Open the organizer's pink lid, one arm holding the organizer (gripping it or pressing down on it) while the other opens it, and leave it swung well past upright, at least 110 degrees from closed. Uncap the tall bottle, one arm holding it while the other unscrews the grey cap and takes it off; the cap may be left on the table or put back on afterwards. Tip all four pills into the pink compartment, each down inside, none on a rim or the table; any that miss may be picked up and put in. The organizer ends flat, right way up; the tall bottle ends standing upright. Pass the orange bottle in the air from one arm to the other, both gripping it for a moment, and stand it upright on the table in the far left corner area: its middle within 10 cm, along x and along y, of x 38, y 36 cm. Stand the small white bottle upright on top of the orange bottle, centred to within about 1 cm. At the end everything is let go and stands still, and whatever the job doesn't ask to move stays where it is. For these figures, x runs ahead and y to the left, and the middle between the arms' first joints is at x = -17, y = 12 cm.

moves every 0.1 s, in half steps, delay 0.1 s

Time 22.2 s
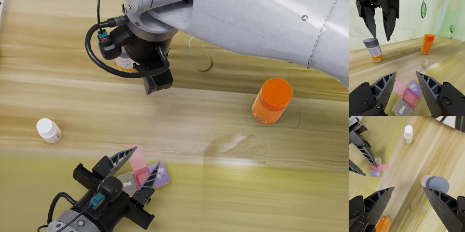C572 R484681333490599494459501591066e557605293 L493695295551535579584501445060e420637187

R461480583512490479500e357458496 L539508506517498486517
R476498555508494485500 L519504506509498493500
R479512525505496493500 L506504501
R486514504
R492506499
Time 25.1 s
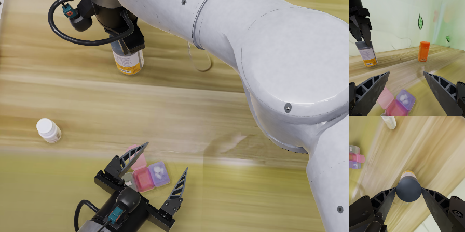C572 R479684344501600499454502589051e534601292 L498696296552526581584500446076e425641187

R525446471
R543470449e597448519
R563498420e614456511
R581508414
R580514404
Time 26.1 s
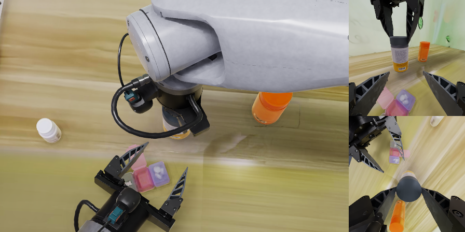C572 R503682309500600500454500589051e574592292 L498696296552526581584500446076e425641187

R512502485e512488497
R506498497
hold
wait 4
L514500521
L529502539
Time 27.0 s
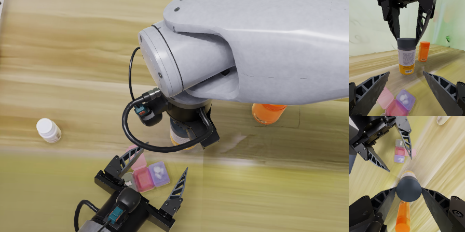C572 R505682307500600500454500589051e576591291 L499697297552526581584500446076e427643189

L539498556
L539498560
L532496549
L524498536
L512502517500500500460
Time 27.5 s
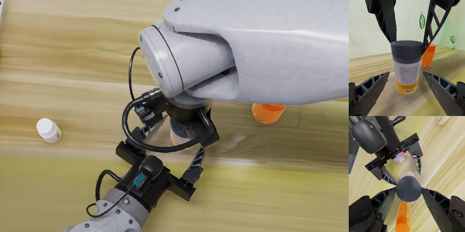C572 R505682307500600500454500589051e576591291 L507696308552526582584500446076e432649195

L505500506500500500460
L502502500498500500460
L500500500498500500460
L500500500500500500460
L500500500500500500460
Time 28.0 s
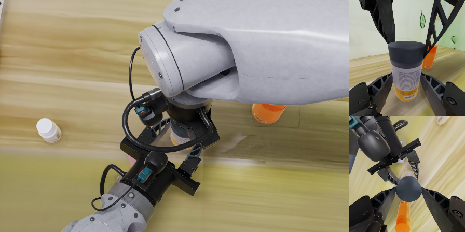C572 R505682307500600500454500589051e576590291 L508697310552526582584500446052e433651197

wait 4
R500500500500480500490 L500500500500506500490
R500500500500460500490 L500500500500510500490
R498498502500438500490 L498500500500514500490
R500498500500426500490 L500500500500516500490
R500498502500424500490 L500500500502518502490
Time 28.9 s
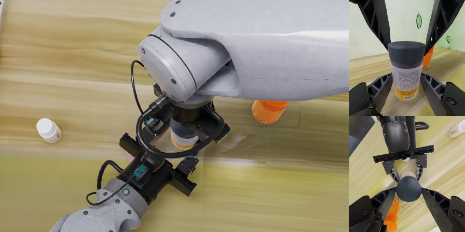C572 R505682307500600499422500562051e574587292 L508696309559526576579499439052e430651199

R500498500500422500490 L500500500502520502490
R498498502502422500490 L498500500500518502490
R498498502502424500490 L498502500500518502490
R500496500500422500490 L500502500502518500490
R500494500500422500490e486474500 L498500500502518500490
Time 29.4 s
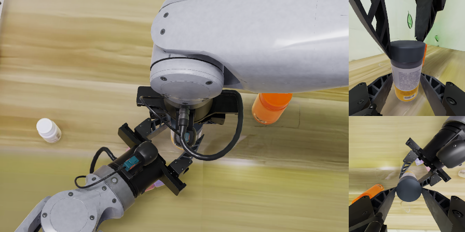C572 R505682307500600499400500493051e572581292 L509697309571526565568499426052e424651205

R500494500502430500490e488476499 L498500500500518500490
R500492502502436498490 L498500502500516502490
R500494500500454498490 L498500502502512502490
R500496500500470500490 L498500500502508500490
R500498500500486500490
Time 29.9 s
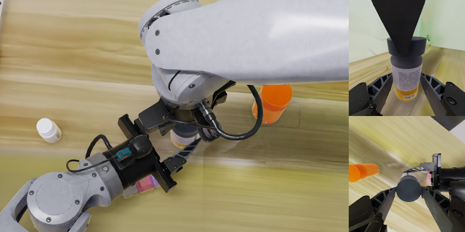C572 R505680307500600500416500446051e570578292 L509696309579526556558500419052e421651210

hold
hold
hold
R502480500
R504458500
R519462492500516500490
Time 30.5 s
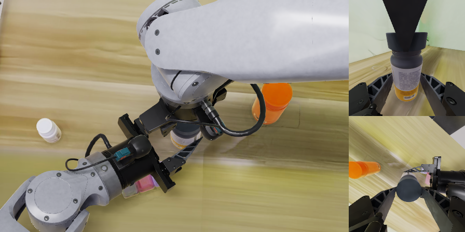C572 R505676306501600499417500445051e572576291 L509697309579526556558500418052e420651210

R533476486502534502490
R557494473500554500490
R577504465500568500490
R580520463500572500490
R578530461498574500490
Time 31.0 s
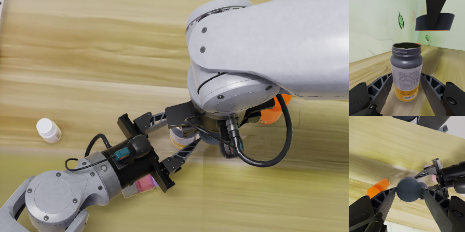C572 R519675300500600501400500492051e583574286 L509697309579526556558500418052e421651209

R564564465498572500490 L499502490487492493490
R553594468498570500490 L498502480476486487490
R533614472496558500490 L500504466465480478490
R520618480494546501490 L500504462459476472490
R513602486496534500490 L501504458457476473490
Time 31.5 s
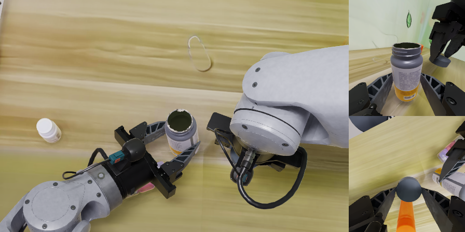C572 R530697295500600501412499548051e592585283 L507698304575528560566473430052e423649203

R509584487496526498490 L499502460457476473490
R503560490498516498490 L500502462456476471490
R501544492498508500490 L500502462454476471490
R501532494 L498502462455476473490
R502530498 L498502462457474473490
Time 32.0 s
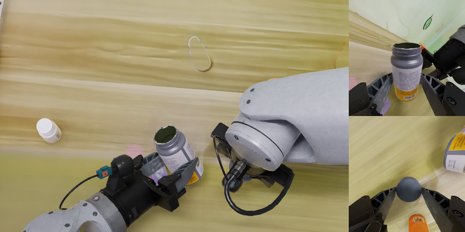C572 R531711294500600500420500559051e590596284 L507699294569536563566433466052e431645189

R500518498 L500502462457474473490
R502508496 L500502462457476473490
L498500462459476472490
L498502462457474473490
L498508466459476472490
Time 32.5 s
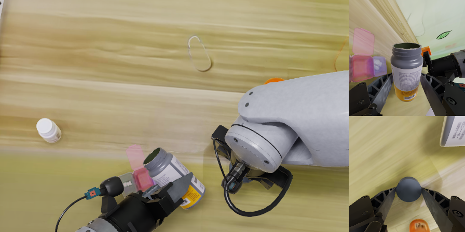C572 R531713294500600500420500559051e589598284 L506700286565544563552415506052e440640179

L499512472461476474490
L498518484472482483490
L501514494483490488490
R500502498500500500516 L502510498491496495490
R500502498500500500516
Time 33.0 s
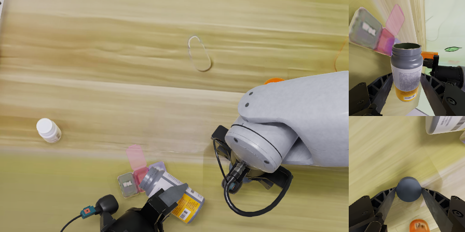C572 R531713294500600500420500559052e589598284 L505704281563549560534413536051e449636174

R500502498500500500513
R500500500 L500500500
hold
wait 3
R500476500498504502500 L500496500493500489490
R498454500499508506500 L502492500485500478490
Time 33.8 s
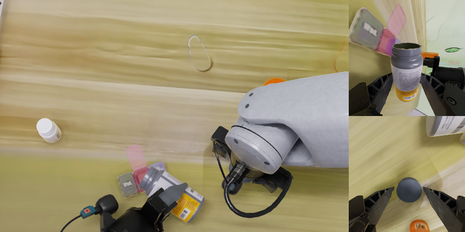C572 R531712293500600499420500560066e590597283 L506703281564549559532413537051e450637175

R499416508497516512500 L496492504483500476490
R503388510496524515500 L495492507483500474490
R518394532497538523509 L493490507485500476490
R531412547493548529509 L491490507486500479490e466514516
R547436559490556533500 L491490507486498479490e450512518
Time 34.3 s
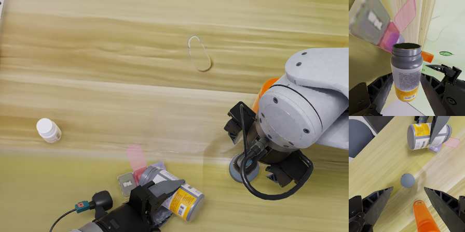C572 R533689296482598494438494579074e604589271 L505700282575539553509415551051e450640178

R552452567490560533500 L492494501488502481490
R558466566490562533500 L494494501488502483490
R559476562490560533500 L492494503490502485490e454506517
R563490557488560534500 L492494503490502487490e444504518
R565498555488558534500 L494498497491504491490
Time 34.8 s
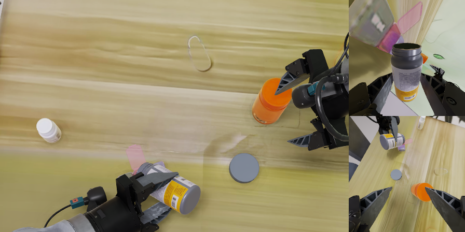C572 R545680311450587502489492599074e616590254 L504697283582531548495420560051e441643182

R554508546489550527500 L496496498493502489490
R543514541491542523500 L496496498492500487490e459500515
R519520526494526515500 L494498499491500489490e451498516
R504526514497514506500 L495498493491504491490
R493514505 L495496494493502489490
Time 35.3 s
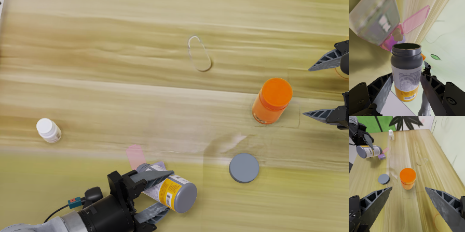C572 R553682320438577514521499598074e618593249 L503696283585526547487425565051e432643186

R498506500 L496496496492502487490
L494498497491502489490e464498518
L494496499491502489490e458496519
L496498496491502489490
L496498496491502489490
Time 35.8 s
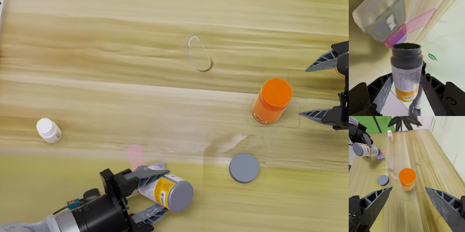C572 R552683320437576514522500598074e618594250 L501694283588518545477434571051e426643189

L496498498493502489490
L494498501493500489490e468498522
L494498501491500489490e464496524
L494500499491504489490
L496502498495502494490
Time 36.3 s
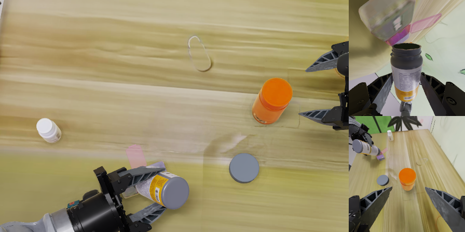C572 R552683320437576514522500598074e617594250 L500692284589511543470443576051e421643193

L498504498
hold
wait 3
R482516502 L511496495510500515490
R462532502 L523494489520500530490
R450548500 L535480488528500537490
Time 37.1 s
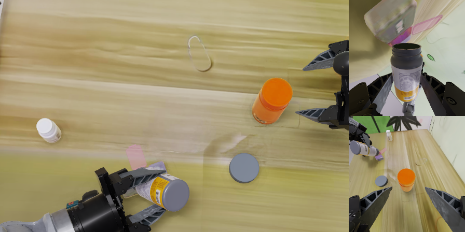C572 R550685321437576515522499597074e617594251 L501693283589517543476437574051e421642192

R450558502 L539480488533500545490
R460550501 L534480496537502542490
R470538499 L530482501541506538490e508490483
R486520500498498498460 L519490510544508537490
R496508496498498498460 L515496512544512535490
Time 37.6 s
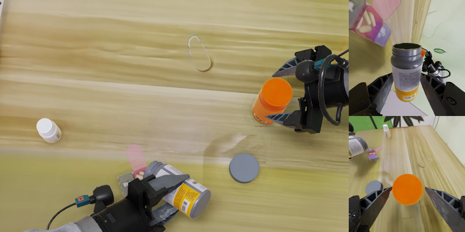C572 R540696322437576514522500598060e612599260 L509691282578536551513411543051e425639185

R500502498500500500460 L510500515544514533490
R502502498500500500460 L508500519546514535490
R502502498500500500460 L508502519546514535490
R502502498500500500460 L510500517546514535490
L508502515546514535490
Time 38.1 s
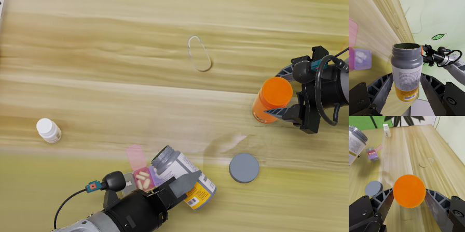C572 R540696322437576514522500598052e612599260 L510692286572538557544410505051e423640188

L510502515546514535490
R500484498 L508506515546514535490
R500466498 L508504515546516535490
R498446504 L508506515546516537490
R499438508 L508504517546514535490
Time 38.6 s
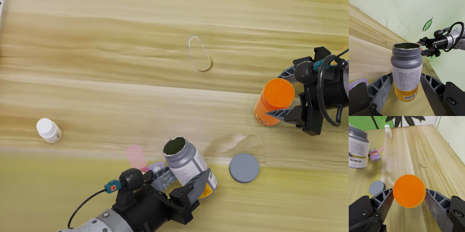C572 R540691321438577513521501598052e613597258 L512693291567535565570442458051e419643195

R497448510 L508506517544512535490
R497460508 L506506519546512537490
R497476506 L508510519546514535490
R497488506 L506518519544514533490
R496494504 L504534514529508523490
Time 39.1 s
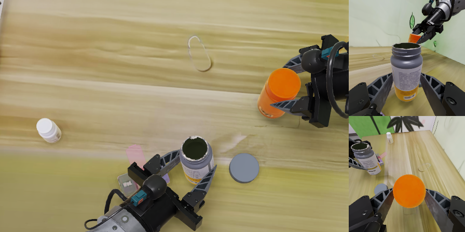C572 R540685321437577513522501598052e615595256 L513695295566527570575490434051e418646201

R496494504 L503548510518504514490
R496494504 L503546506509502507490
R496494504 L500538504
R498494504 L502518502
R498496502 L502504502
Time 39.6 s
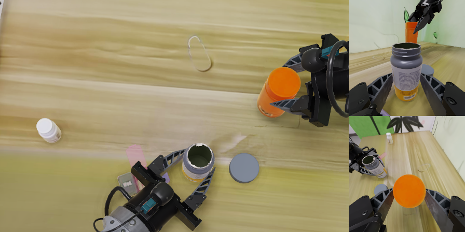C572 R540684322437577514522500598052e615595256 L514704297565526571574500432051e420649204

hold
hold
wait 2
R485500506500498500490 L500502500498500500530
R469500510500496500490 L500502500498500500530
R444502518500492498490 L500500500500500500525
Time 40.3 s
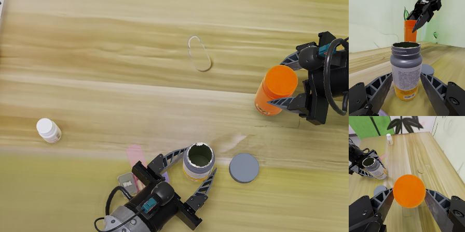C572 R537683323437576513520500598052e613595259 L514705297565526571574500432075e420648204

R426504522500490498490 L500498500500500500506
R408504526500488500490 L486494483
R404506527500488500490 L470490467
R400506527500488500490 L450488453
R400506527498488500490 L440484448498496500500
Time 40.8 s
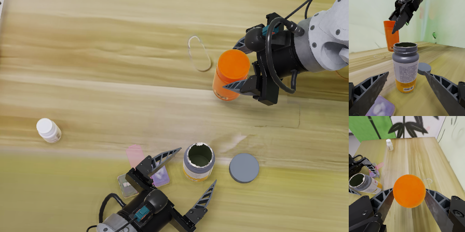C572 R516684330436576508512500599052e601597273 L509703291565526571574500432080e417645201

R400506527500486500490 L433486481494484503500
R400506527500486500490 L433488516491476505500
R400506525500488500490 L423480551489464507500
R400506527500488498490 L411478568485454508500
R408506524500488498490 L414474580485452506500
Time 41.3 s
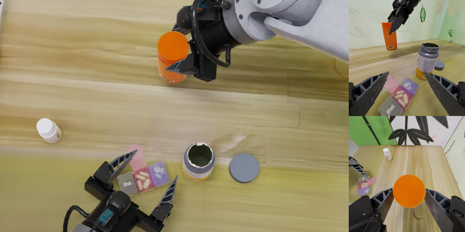C572 R492684338436577501501500600052e583601287 L489700297543537583589499455080e413639197

R412504524500490500490 L417472584487454506500
R429504516500492500490 L436474596491464505500
R443504512500492500490 L456478606492472503500
R461504510 L477482599498482500500e551554543
R471504509 L492488587500490500500e545546545
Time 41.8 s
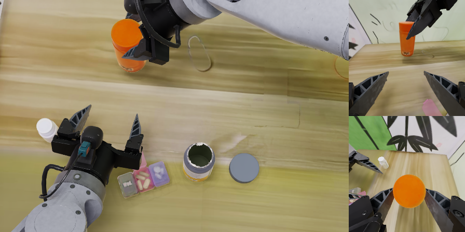C572 R477684342436577497495500600052e568603292 L474697318517547587598500481080e420645199

R484504502 L499496561
R494504499 L503492542
L502498518
L501500506
hold
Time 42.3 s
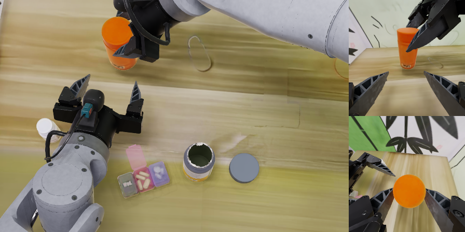C572 R474685343436577496494500600052e564604293 L474696329514547587599500485080e426652206

hold
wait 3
L509502525
L516504549
L517500564
L516500571
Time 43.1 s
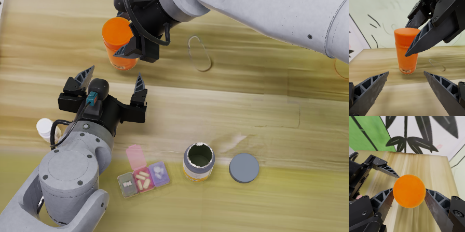C572 R474685343436577496494500600052e564604293 L476697337514548587599500485080e428655212

L513498559
L509498543
L504500522500500500460
L501500508500498500460
L500500500500500500460
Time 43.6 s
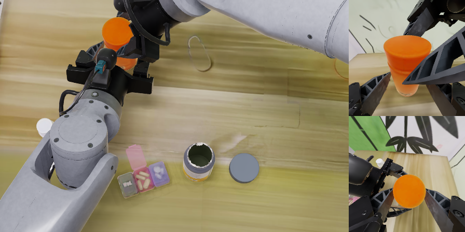C572 R474685343436577496494500600052e564604293 L478696346514547587599499485053e432658221

L500500498500500502460
L500500498500500502460
L500500498500500500460
hold
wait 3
R500500502500498500515
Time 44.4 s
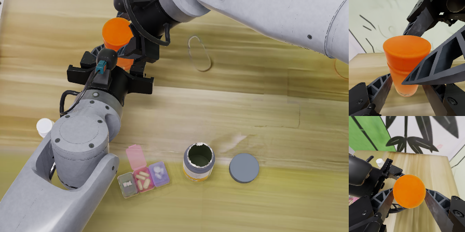C572 R474685342436577496494500600052e564604293 L478696346513547587599500485053e432658221

R500500502500498500515
R500500502500500500512
hold
hold
hold
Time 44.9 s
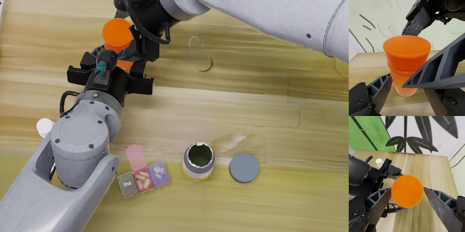C572 R474685343436577496494500600066e565603293 L478697346513547587599499485053e432658221

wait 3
R516482500
R530464501
R565440509
R590426512
R613444517 L481506508500498500490
R623468516 L461510514500494500490
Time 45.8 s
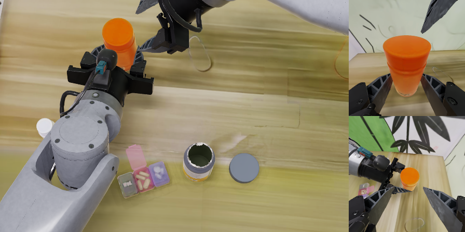C572 R490673343436576495493501600066e576597290 L477697346514547587599499485053e432658221

R612486511 L444520518500492502490
R594488510 L442524519500492502490
R563490507 L459534511
R545494505 L480540504
R523496503 L494534501
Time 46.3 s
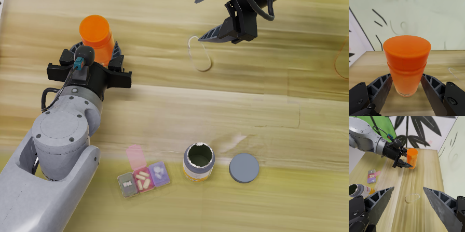C572 R510670345436576495493500600066e588594285 L467703350509546588600500490053e430657222

R510498503 L498524500
L502518500
L502518498
L502512498
L502504500
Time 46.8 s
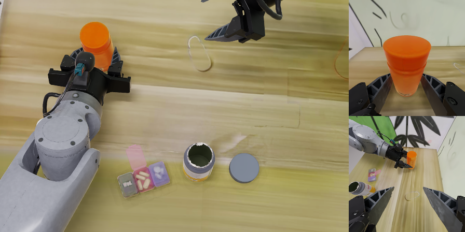C572 R511670345436577496494500600066e589593285 L466707350509547588600500490053e431658223

hold
L502504498
L502504498
L502504498
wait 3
L500502500498500500529
L500502500498500500529
L500500500500500500523
